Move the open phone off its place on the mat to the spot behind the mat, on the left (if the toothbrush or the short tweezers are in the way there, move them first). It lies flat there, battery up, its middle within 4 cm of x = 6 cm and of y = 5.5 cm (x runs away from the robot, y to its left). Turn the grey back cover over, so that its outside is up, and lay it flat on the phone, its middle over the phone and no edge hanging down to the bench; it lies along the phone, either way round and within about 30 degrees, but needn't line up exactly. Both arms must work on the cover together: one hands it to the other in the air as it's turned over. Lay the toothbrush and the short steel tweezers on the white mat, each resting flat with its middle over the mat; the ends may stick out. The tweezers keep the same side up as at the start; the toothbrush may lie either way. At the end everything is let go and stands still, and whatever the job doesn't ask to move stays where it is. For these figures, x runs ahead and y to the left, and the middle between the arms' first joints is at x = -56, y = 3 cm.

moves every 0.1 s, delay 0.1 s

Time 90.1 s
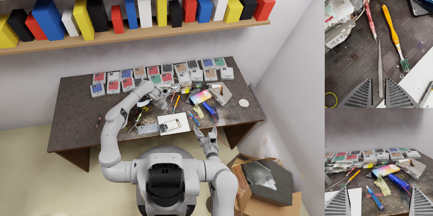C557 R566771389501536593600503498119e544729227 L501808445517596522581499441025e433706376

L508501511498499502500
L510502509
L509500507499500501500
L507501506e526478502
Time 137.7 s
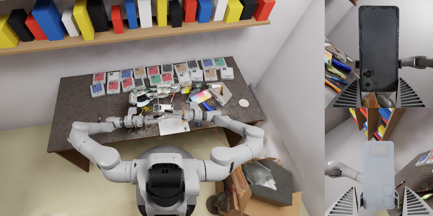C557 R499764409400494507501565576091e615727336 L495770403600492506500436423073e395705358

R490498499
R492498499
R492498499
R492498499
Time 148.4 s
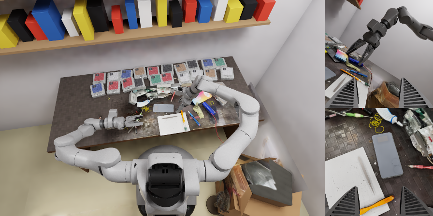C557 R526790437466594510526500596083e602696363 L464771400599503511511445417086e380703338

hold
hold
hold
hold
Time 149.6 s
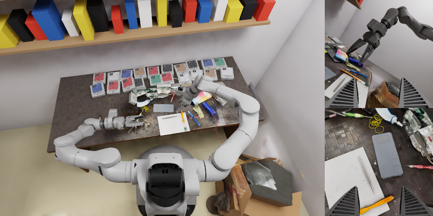C557 R526790437466594510526500596083e602696363 L464771400599503511511445417086e380703338

done
